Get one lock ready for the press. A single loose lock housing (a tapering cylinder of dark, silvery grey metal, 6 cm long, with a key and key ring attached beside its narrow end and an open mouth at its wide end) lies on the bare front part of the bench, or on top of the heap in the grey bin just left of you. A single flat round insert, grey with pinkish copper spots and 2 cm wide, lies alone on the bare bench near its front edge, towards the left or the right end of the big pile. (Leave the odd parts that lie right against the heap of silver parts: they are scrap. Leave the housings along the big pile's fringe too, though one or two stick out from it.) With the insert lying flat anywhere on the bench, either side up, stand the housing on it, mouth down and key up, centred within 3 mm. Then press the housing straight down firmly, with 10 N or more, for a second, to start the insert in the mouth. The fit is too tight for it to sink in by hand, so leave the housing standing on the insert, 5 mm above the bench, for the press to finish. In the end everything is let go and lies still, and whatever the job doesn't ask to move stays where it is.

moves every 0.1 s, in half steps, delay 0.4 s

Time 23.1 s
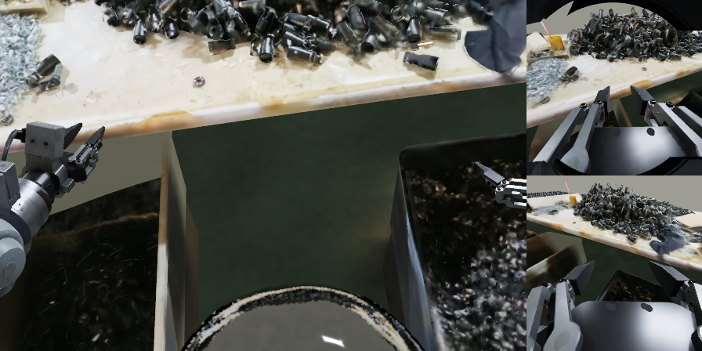C559 R570689371454540579585494552091e620686229 L415696393524540588597499474040e359649247

R496504570489476475491
R488498571489478473487
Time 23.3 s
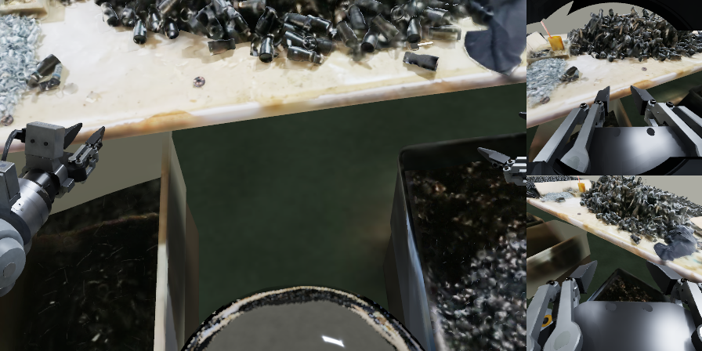C559 R570688377447548570577491564083e630673241 L415696393524540588597499474040e359649247

R489500573488482468491
R483506579486488462487
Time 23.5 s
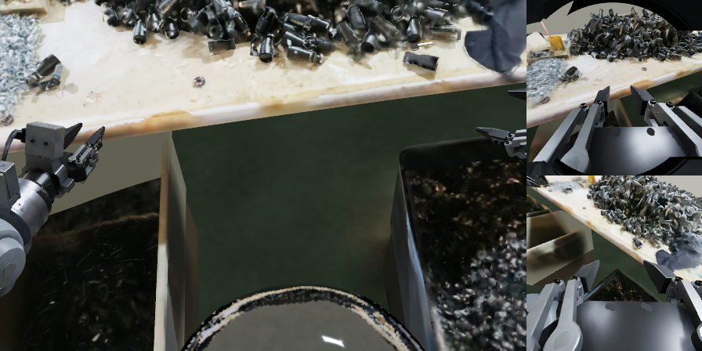C559 R569686383444552564570488571078e637660251 L415696393524540588597499474040e359649247

R476506584485490458491
R470504583481496453489
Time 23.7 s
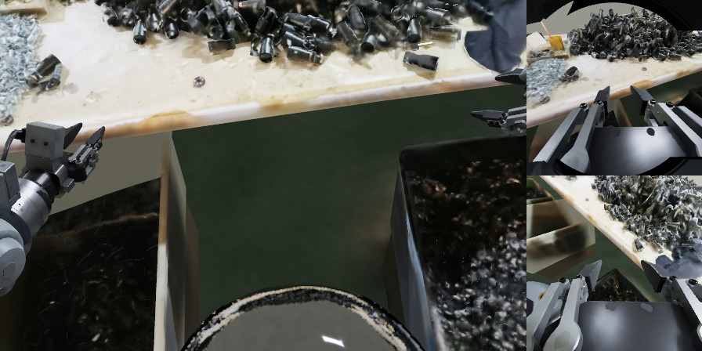C559 R567686391443561555559484579069e638638266 L415696393524540588597499474040e359649247

R470504585480502451493
R469510577478506451495
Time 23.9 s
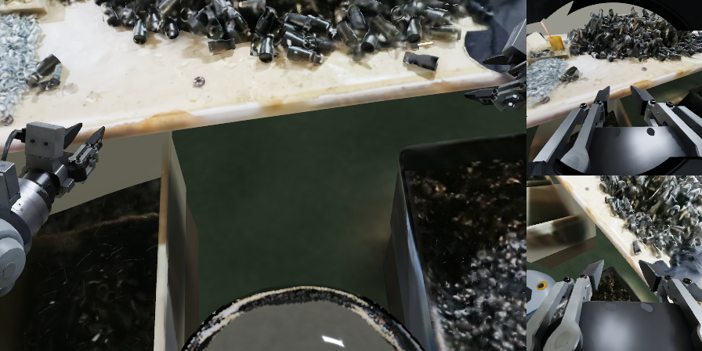C559 R566685397446567550554482582063e636624276 L415696393524540588597499474040e359649247

R473514571476510451500e312438621
R479518560475512453500e300464609
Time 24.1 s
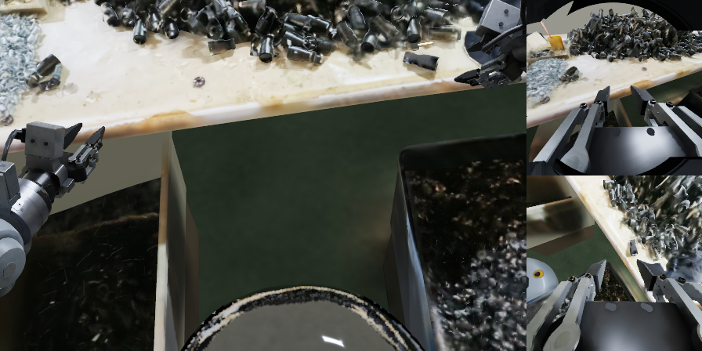C559 R563686407458580542547479586055e624607294 L415696393524540588597499474040e359649247

R489522555476512451500
R499526542478512461500
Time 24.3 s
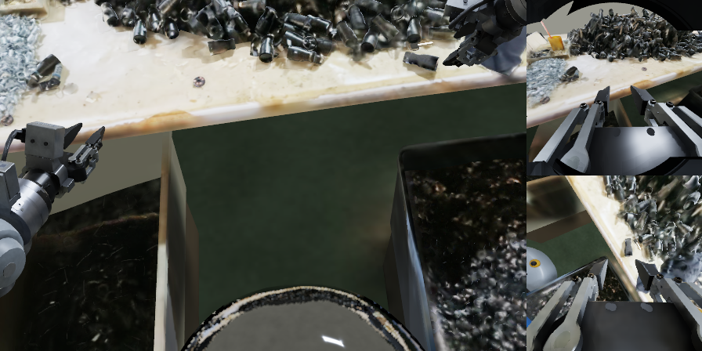C559 R560687412469587537544478587050e614599304 L415696393524540588597499474040e359649247

R500526534481508470500
R510522521487506476500
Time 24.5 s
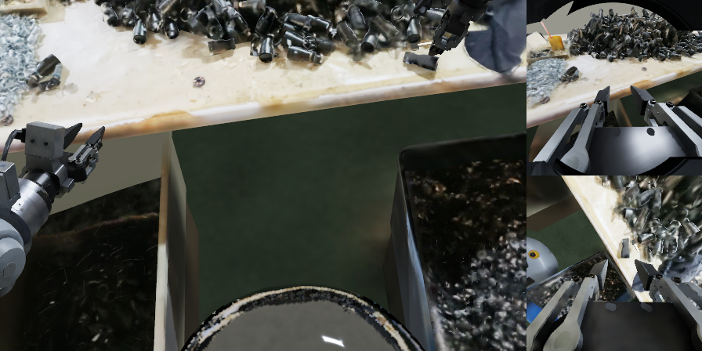C559 R556688419485594529543479588049e596593317 L415696393524540588597499474040e359649247

R506520517492502483500
R507514509493500489500
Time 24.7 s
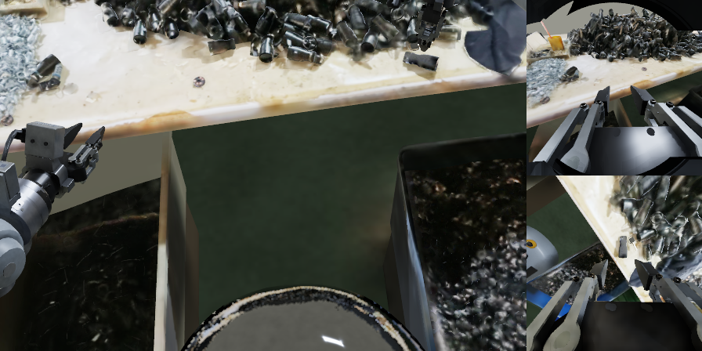C559 R553691424506598518542481589049e572594329 L415696393524540588597499474040e359649247

R505510507497500494500e465522510
R504504504e477508503
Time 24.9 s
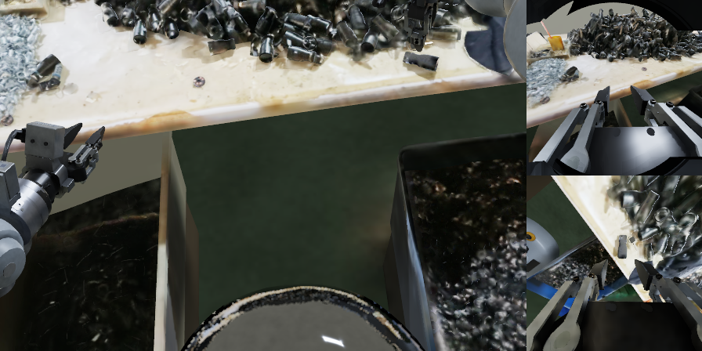C559 R553694426516598511542483589049e561599334 L415696393524540588597499474040e359649247

R510500503
R506500503
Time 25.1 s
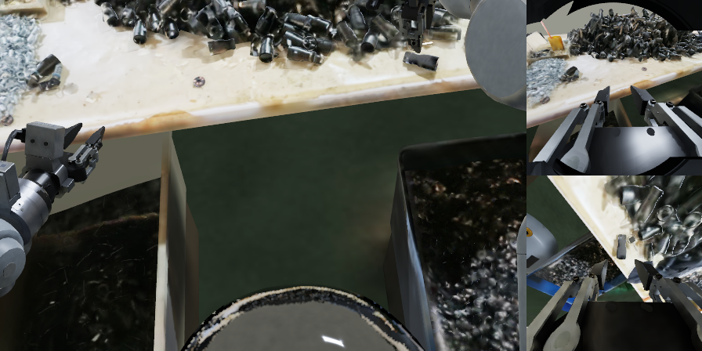C559 R553695427520598508542484589049e556603337 L415696393524540588597499474040e359649247

hold
hold
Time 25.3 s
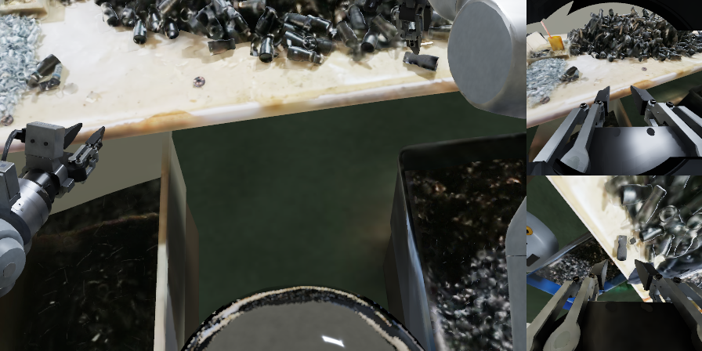C559 R553696427522597506542485590049e553606338 L415696393524540588597499474040e359649247

hold
hold
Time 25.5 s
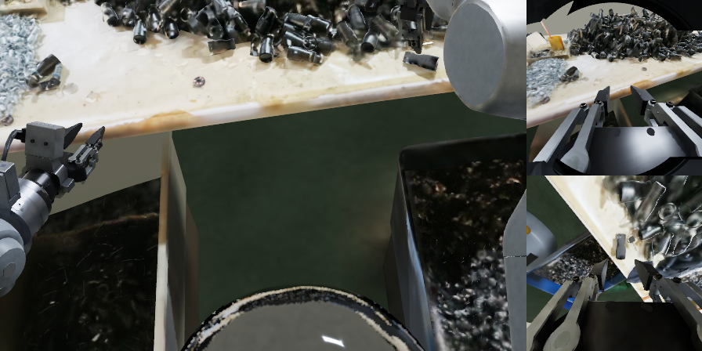C559 R553696427523597507542484590049e552606338 L415696393524540588597499474040e359649247

R504528502
R507550505
R506546501
R504536500500498502500
R505528505
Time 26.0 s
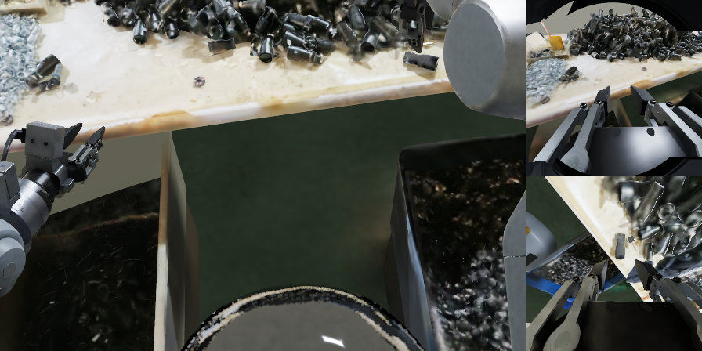C559 R554697428523597507542483589049e552606338 L415696393524540588597499474040e359649247

R506532499
R502530498
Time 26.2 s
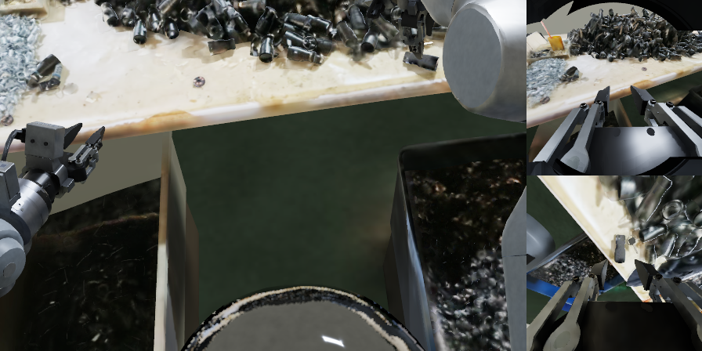C559 R555702428523597507542484590049e552608339 L415696393524540588597499474040e359649247

R500522500
R502512500
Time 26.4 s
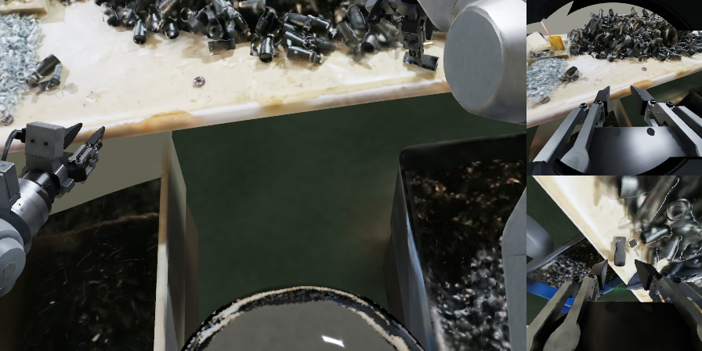C559 R555704429523597508541483590049e553609339 L415696393524540588597499474040e359649247

R502508500
R502512502
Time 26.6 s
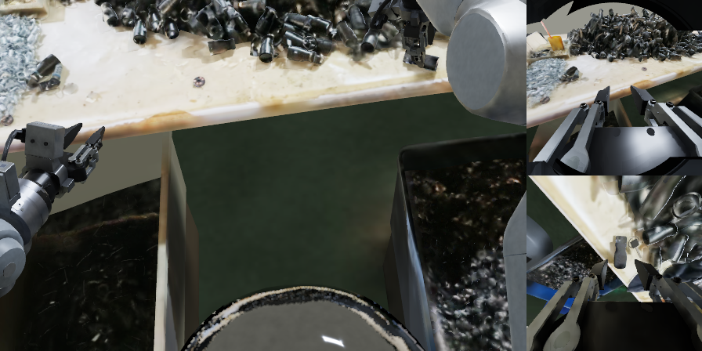C559 R556708429523597507541484590049e554611340 L415696393524540588597499474040e359649247

R500516500
R500516500
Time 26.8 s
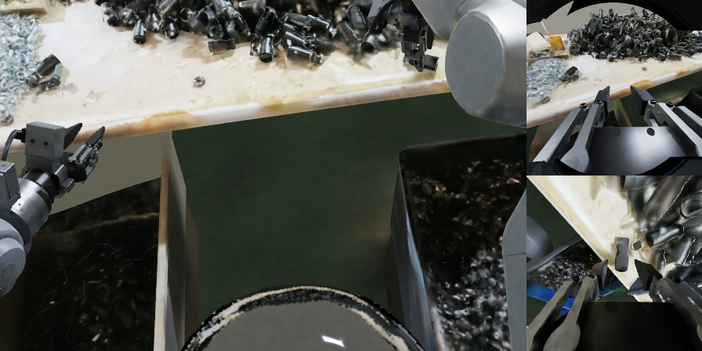C559 R556710429523597507541484590049e554612340 L415696393524540588597499474040e359649247

R500508500500500502480
R500506500500500502480
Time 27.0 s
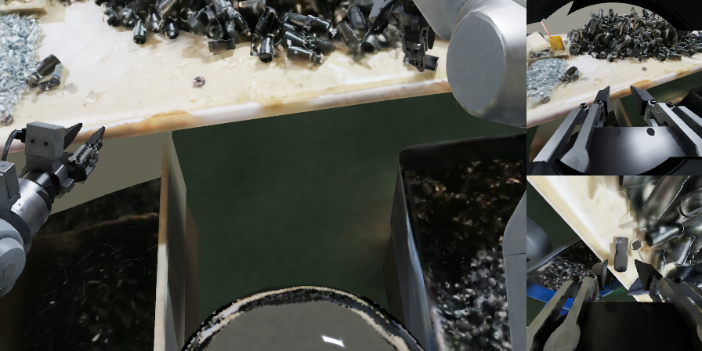C559 R557710429523597507541484590049e554613340 L415696393524540588597499474040e359649247

R500502502500500502460
R498502502500500500468
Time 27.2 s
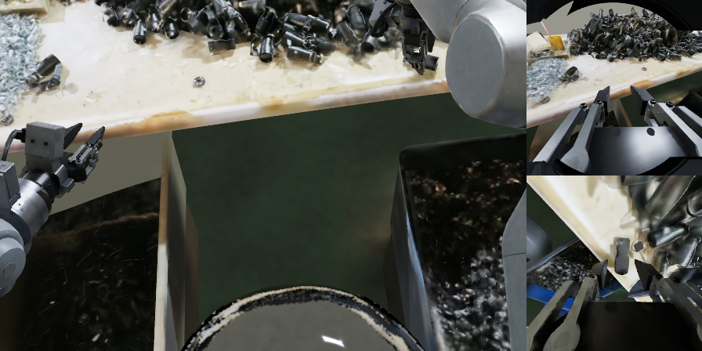C559 R557712429523597507541484590049e554613340 L415696393524540588597499474040e359649247

R498500500500500500476
R498500500500500500476
